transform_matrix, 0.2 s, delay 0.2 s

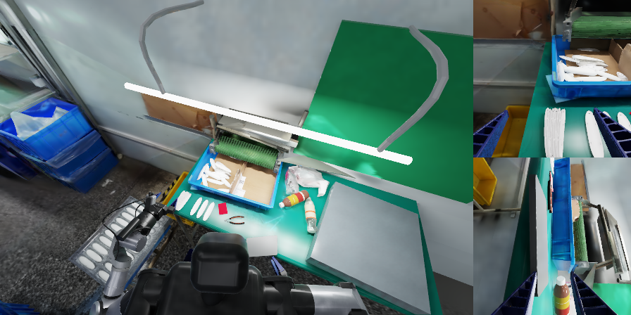R 182 -261 34, 87 48 -8, 10 0 100, 41. L 442 312 189, 93 -27 -26, -28 -96 2, 103. Camera -44 -63 1120, 64 1 -77, 3 -100 2
right matrix: -0.482 0.096 0.871 0.182 0.875 -0.004 0.485 -0.261 0.050 0.995 -0.082 0.034; gripper: 0.041
left matrix: 0.254 -0.276 0.927 0.442 -0.052 -0.961 -0.272 0.312 0.966 0.021 -0.258 0.189; gripper: 0.103

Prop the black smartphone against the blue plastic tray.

right matrix: -0.580 0.002 0.814 0.187 0.814 0.006 0.580 -0.241 -0.004 1.000 -0.005 0.006; gripper: 0.040
